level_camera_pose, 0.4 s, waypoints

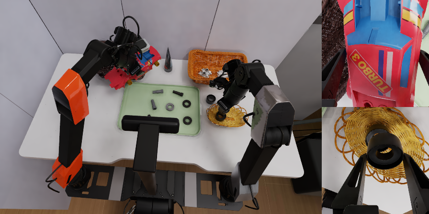R 279 699 390, 1 100 7, 80 -5 60, 44. L -99 608 553, 27 79 55, 59 32 -74, 90. Camera 799, 0 87 49, 100 -1 0
R570675347501600507580495560044 L475652388527579555559532426090

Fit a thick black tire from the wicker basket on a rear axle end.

R539670354478585548579486560030 L475652388527579556559532426050
